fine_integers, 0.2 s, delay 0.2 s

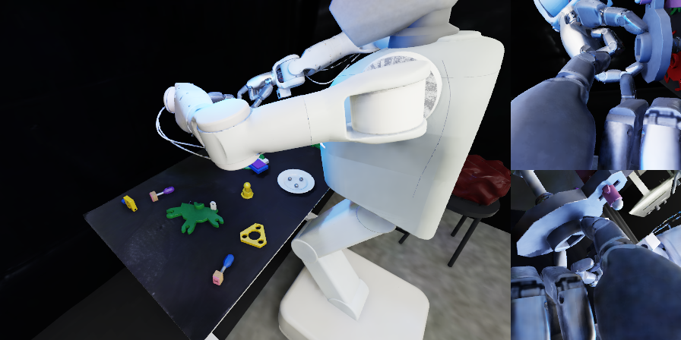R 508 8 245, 1 61 -79, -100 -2 -3, 31, tips -48 -74 201, -47 -118 202, -26 -75 100, -5 -78 93, 13 -85 83. L 524 63 280, -48 -86 -17, 69 -26 -67, 22, tips -42 80 195, -42 110 195, -25 77 99, -4 79 94, 15 84 84. Camera -80 660 622, 51 -60 -62, -77 -64 0
50782,847,24487,-18589,18135,6075,3122,-4771,-7449,20108,-4679,-11795,20201,-2562,-7545,10019,-465,-7779,9343,1346,-8459,8331,52399,6278,28003,13971,17802,-18824,2249,-4248,7969,19504,-4166,10957,19511,-2464,7665,9933,-437,7867,9431,1488,8406,8409

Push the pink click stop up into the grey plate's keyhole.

50724,917,23775,-18628,18119,6092,0,-4797,-7397,20124,-4668,-11762,20194,-2567,-7554,10010,-465,-7779,9343,1341,-8467,8325,52391,6303,28021,13978,17798,-18823,2490,-4248,7971,19503,-4156,10927,19499,-2464,7665,9933,-438,7870,9428,1485,8410,8405
